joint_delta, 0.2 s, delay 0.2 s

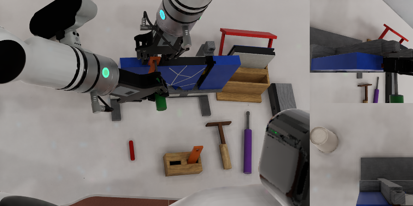R joints 106 102 43 51 89 -85 -113, 348 57 236, 10 1 -99, 4 -100 -1, 30. L joints -32 -59 137 114 -99 -29 -44, 281 59 232, 17 -69 -70, 3 -71 70, 17. Camera -2 201 860, 38 -20 -90, -8 -98 18

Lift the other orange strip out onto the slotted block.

R494505495505492508505470 L500500500500500500500483
